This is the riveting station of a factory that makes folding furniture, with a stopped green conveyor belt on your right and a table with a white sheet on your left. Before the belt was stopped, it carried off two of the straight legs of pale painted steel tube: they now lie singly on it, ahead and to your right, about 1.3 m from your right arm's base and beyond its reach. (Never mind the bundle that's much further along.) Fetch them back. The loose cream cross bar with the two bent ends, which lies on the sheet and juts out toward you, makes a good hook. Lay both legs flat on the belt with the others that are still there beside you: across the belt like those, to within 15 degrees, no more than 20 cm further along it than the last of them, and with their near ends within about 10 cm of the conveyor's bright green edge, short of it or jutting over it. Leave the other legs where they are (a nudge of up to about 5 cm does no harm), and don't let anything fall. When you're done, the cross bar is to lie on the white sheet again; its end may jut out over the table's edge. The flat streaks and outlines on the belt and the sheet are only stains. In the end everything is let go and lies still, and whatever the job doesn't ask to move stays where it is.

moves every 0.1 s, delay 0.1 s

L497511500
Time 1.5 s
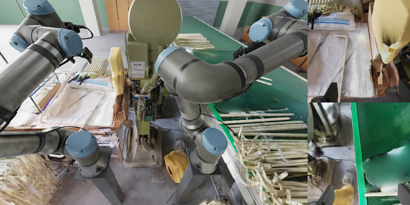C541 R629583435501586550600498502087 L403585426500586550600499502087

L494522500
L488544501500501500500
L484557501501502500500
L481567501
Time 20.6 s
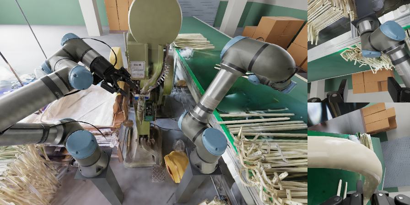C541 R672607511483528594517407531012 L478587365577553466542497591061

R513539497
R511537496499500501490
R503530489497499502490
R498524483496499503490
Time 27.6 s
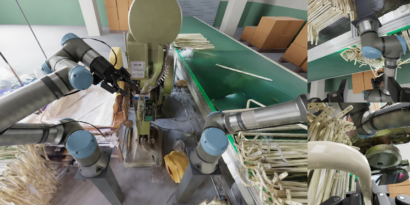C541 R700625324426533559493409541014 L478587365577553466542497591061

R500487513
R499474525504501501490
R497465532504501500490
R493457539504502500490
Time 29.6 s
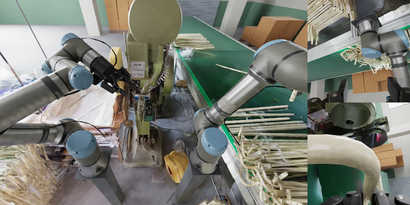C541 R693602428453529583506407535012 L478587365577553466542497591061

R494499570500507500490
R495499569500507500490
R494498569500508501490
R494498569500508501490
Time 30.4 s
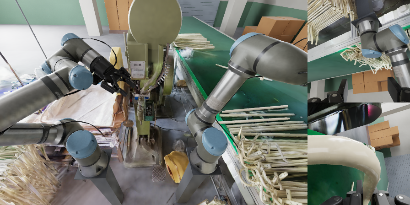C541 R691602474469529590512407534012 L478587365577553466542497591061

R495501560500506501490
R495501564500507501490
R496500566500508500490
R496500569500508500490
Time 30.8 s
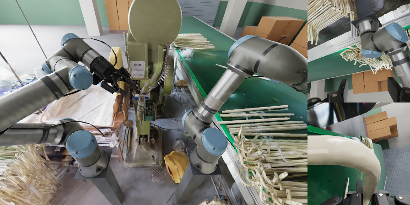C541 R689602498477529593515407533012 L478587365577553466542497591061

R496500569500508500490
R495500568500507500490
R496501567500507501490
R497501551500506500490
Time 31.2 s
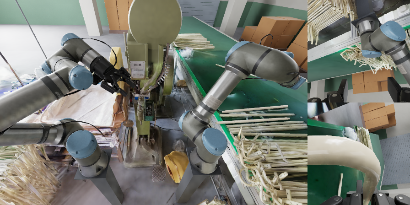C541 R688602523486529595518407531012 L478587365577553466542497591061

R498501536500504500490
R499499515
R499499507
hold
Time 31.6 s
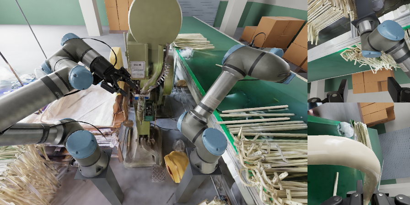C541 R687602532489529595519407530012 L478587365577553466542497591061

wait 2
R499506500
R498513501
R496527501
R495537502
R494541500
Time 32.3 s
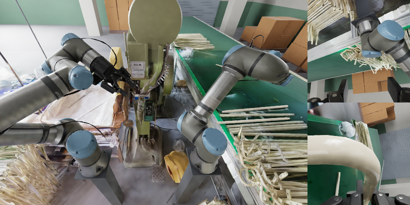C541 R686610532489529595519407530012 L478587365577553466542497591061

R494539500499501501490
R491532493498500502490
R488526488496500503490
R484517478496499503490
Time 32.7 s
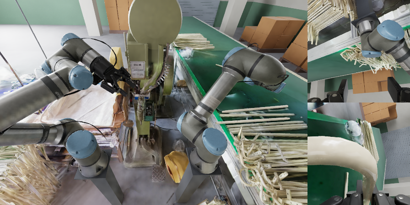C541 R683623530488531595521408532013 L478587365577553466542497591061

R482509472497499503490
R480504465499498502490
R478501461500497501490
R477499459500497500490
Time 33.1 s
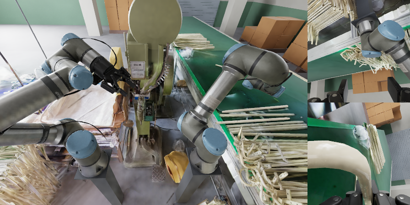C541 R676625519485532594523409535014 L478587365577553466542497591061

R477499459500497500490
R478499459500497500490
R478499458
R478499457500497500490
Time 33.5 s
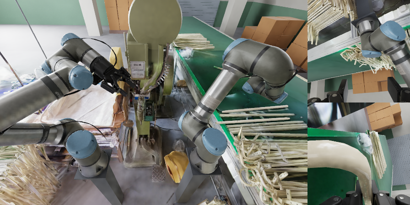C541 R667625504482532593521409536014 L478587365577553466542497591061

R479499457500497500490
R481499456500496500490
R482499456500496500490
R484499454500496500490
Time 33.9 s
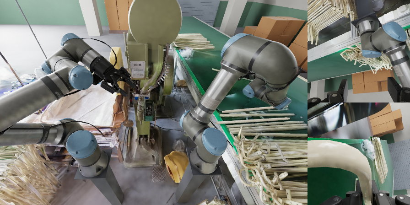C541 R660625488478532592519409537014 L478587365577553466542497591061

R485499453500496500490
R487499452500496500490
R487500452500495500490
R488500452500495500490
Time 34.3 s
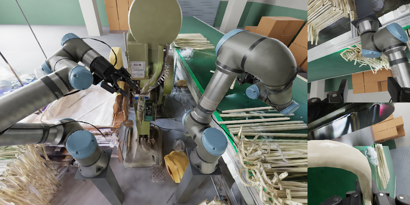C541 R655625470473532591517409538014 L478587365577553466542497591061

R489500453500496500490
R490499453500496500490
R491500452500496500490
R492499452500495500490
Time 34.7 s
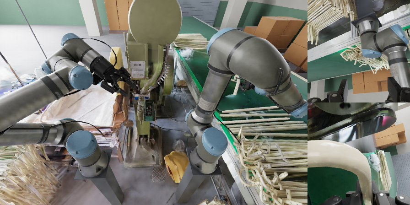C541 R651625453467532589515409539014 L478587365577553466542497591061

R494499453500495500490
R497499458500495500490
R499500463500496499490
R501500469500496499490
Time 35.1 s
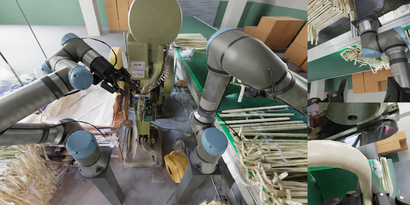C541 R649625437462532587513409539014 L478587365577553466542497591061

R502500471500496500490
R502499479
R501500485
R500500493
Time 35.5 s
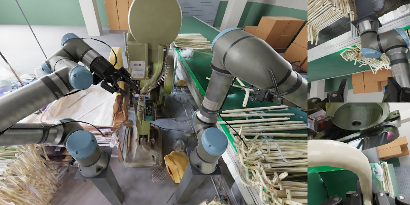C541 R650625429459532585512409540013 L478587365577553466542497591061

R500500496
hold
hold
hold
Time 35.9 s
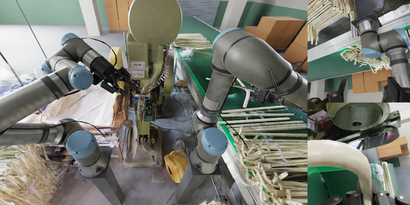C541 R650625428459532585511409540013 L478587365577553466542497591061

R502493503501499499490
R504486507
R506474514503499499490
R507467518504500499490
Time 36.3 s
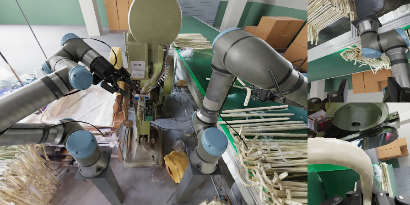C541 R651620430459532585510408539013 L478587365577553466542497591061

R496470523504501498490
R484478526503501499490
R465490530
R457496532501501500490
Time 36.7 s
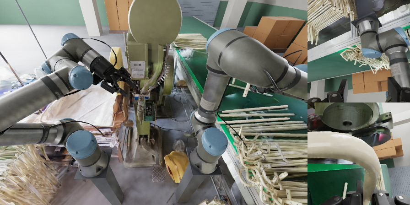C541 R647611439460528587510407535012 L478587365577553466542497591061

R458508527
R467514521
R483524508499500500490
R491528500
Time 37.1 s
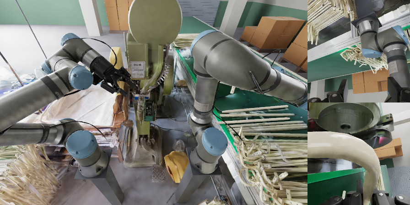C541 R634616447460529587510407535012 L478587365577553466542497591061

R498527487497499501490
R498522480496498502490
R501513467496496502490
R503508460498495501490
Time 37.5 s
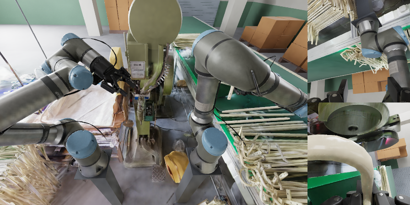C541 R633624441458532585510409539013 L478587365577553466542497591061

R505503451499494501490
R506502448499494500490
R508500446500493500490
R509500446500493500490
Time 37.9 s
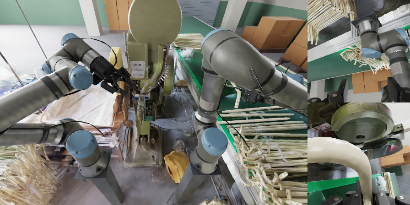C541 R635625422451533581507409541013 L478587365577553466542497591061

R511500446500493501490
R513500446500493500490
R515501447500493500490
R515500449500493500490
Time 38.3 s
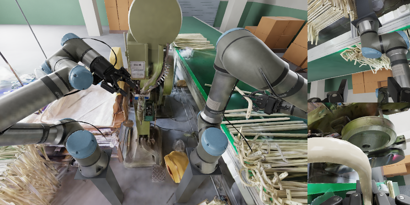C541 R639625402444533576503409541013 L478587365577553466542497591061

R514501456500494500490
R513500463500494500490
R511501470500495500490
R511500472500496500490
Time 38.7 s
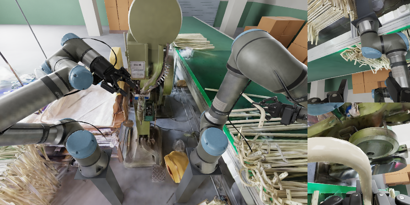C541 R644625387438533571500409542013 L478587365577553466542497591061

R508500479
R506500485500498500490
R502500494
R501501498
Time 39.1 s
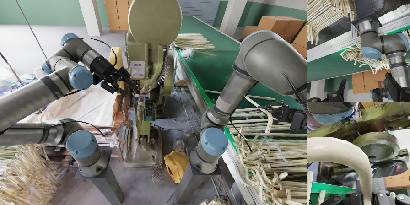C541 R646625381436533570499409542013 L478587365577553466542497591061

hold
hold
R502501496
R504501491501499501490
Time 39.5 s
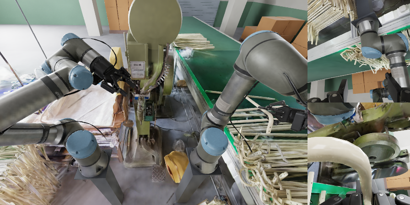C541 R646625381436533570499409542013 L478587365577553466542497591061

R509501478501497501490
R513501470500495500490
R520500459500493500490
R525500454500493500490
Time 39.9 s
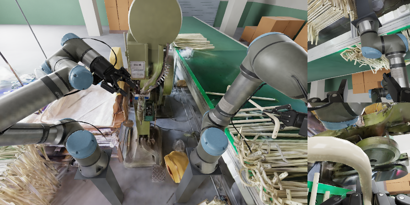C541 R651625371432532566497409541013 L478587365577553466542497591061

R528500450500492500490
R527501450500493500490
R525501452500493500490
R524501453500494500490
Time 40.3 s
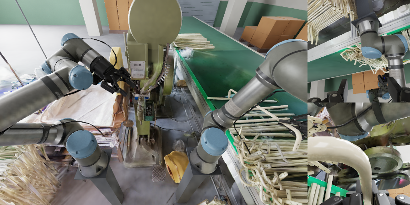C541 R661625353426532560493409541013 L478587365577553466542497591061

R521500460500494500490
R518500465500495500490
R515501471500496501490
R514501473500497500490
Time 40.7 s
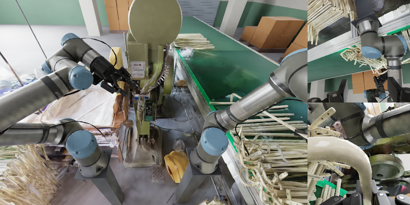C541 R668625339423532554490409540013 L478587365577553466542497591061

R510501480
R507500486500498500490
R503501494
R502501497
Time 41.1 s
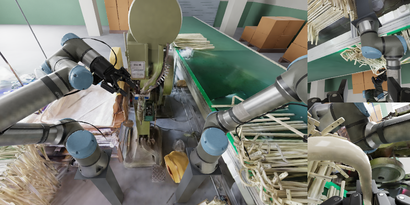C541 R671625334421532552490409540013 L478587365577553466542497591061

hold
hold
R500493506502500500490
R500486512
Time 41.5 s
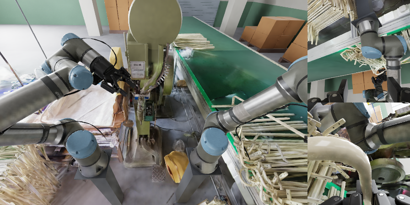C541 R671625334421532552490409540013 L478587365577553466542497591061

R500471521504500500490
R500461525504500500490
R499450523504500500490
R498447519
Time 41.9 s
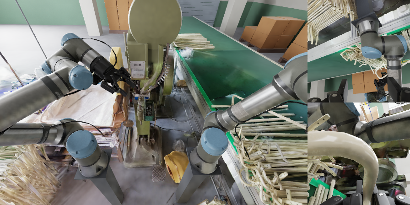C541 R671612342421529554490407535013 L478587365577553466542497591061

R490445517499501498490
R483447519496501496490
R470449523492502493490
R463452527490502491490
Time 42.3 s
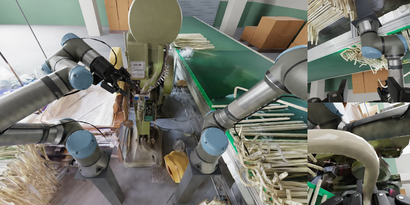C541 R665593348423534553487409539012 L478587365577553466542497591061

R455456531488502490490
R453458532488502490490
R450460533488502491490
R449462533488502492490
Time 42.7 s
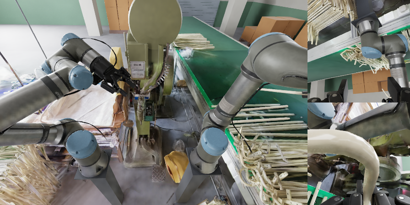C541 R648577359430552549477419553012 L478587365577553466542497591061

R448465534488502493490
R447467534488502493490
R445469533489503493490
R443470532489503494490
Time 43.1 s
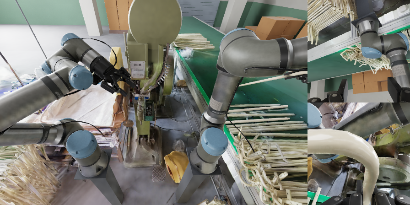C541 R626563373437566541471431567012 L478587365577553466542497591061

R441473531489503494490
R440475531488503494490
R438478528488504494490
R437479526489505494490
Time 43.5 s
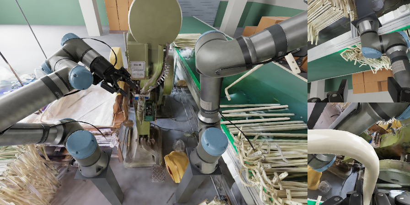C541 R607555383443575533470443577012 L478587365577553466542497591061

R435481523490506495490
R434483521490507495490
R432485516490507495490
R431487512491508494490
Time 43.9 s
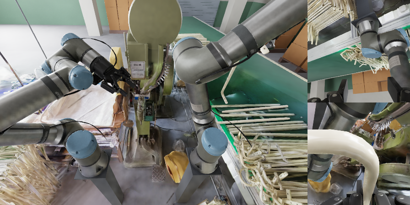C541 R583549390450582527474456586012 L478587365577553466542497591061

R430488506492509495490
R430489503493510495490
R431489496494511497490
R431489492495511497490
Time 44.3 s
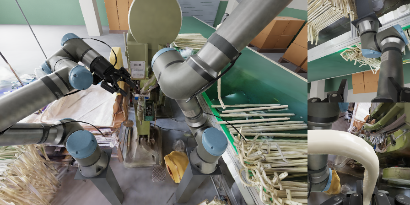C541 R557545392458588524482466592012 L478587365577553466542497591061

R435488486496512500490
R437488483497512501490
R444488481499512504490
R446489480499510506490
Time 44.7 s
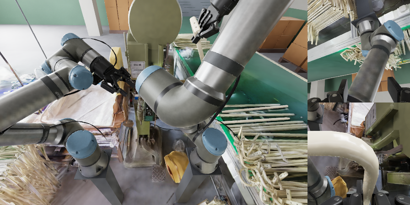C541 R534540386461588526497470595012 L478587365577553466542497591061

R454488481499510507490
R455489480498509508490
R458489480498509509490
R458489479498508511490
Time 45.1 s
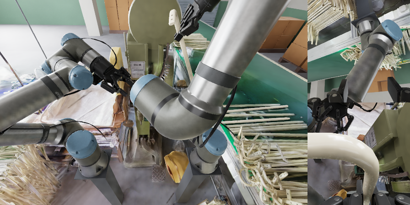C541 R516536378454584530514473595012 L478587365577553466542497591061

R457489477498508513490
R458489478497508514490
R457489475496508515490
R457489475495508516490
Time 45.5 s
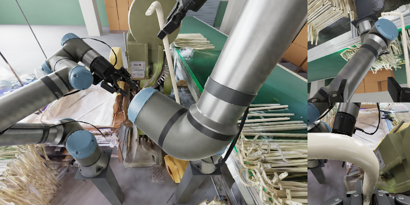C541 R502532370444577532526480594012 L478587365577553466542497591061

R456489475495509518490
R456490476495510519490
R465492481496508516490
R474494486497506512490
